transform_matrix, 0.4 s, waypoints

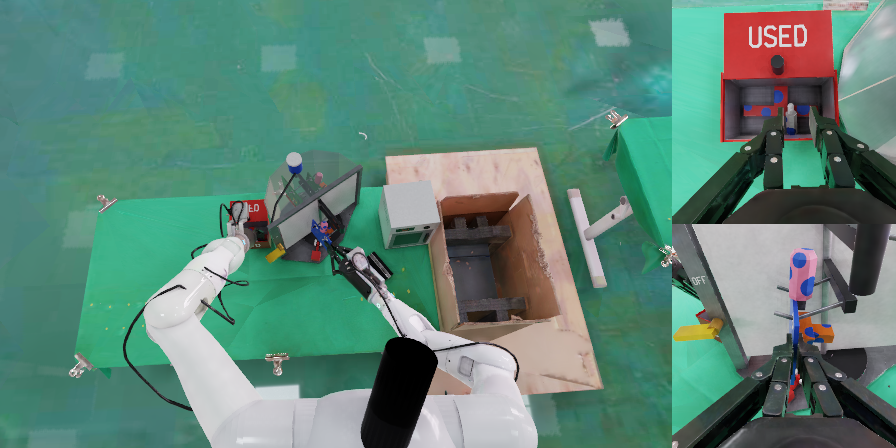R 520 80 164, 76 60 -25, 58 -80 -14, 4. L 589 338 110, 50 1 -87, 3 -100 0, 25. Camera 53 59 1468, 38 0 -93, -2 -100 -1
right matrix: 0.284 0.585 0.760 0.520 0.039 -0.799 0.600 0.080 0.958 -0.141 -0.249 0.164; gripper: 0.004
left matrix: 0.866 0.033 0.499 0.589 0.030 -0.999 0.015 0.338 0.499 0.002 -0.867 0.110; gripper: 0.025

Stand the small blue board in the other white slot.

right matrix: 0.266 0.580 0.770 0.514 0.065 -0.808 0.585 0.088 0.962 -0.105 -0.252 0.170; gripper: 0.000
left matrix: 0.866 0.033 0.499 0.589 0.030 -0.999 0.014 0.338 0.499 0.003 -0.867 0.110; gripper: 0.026
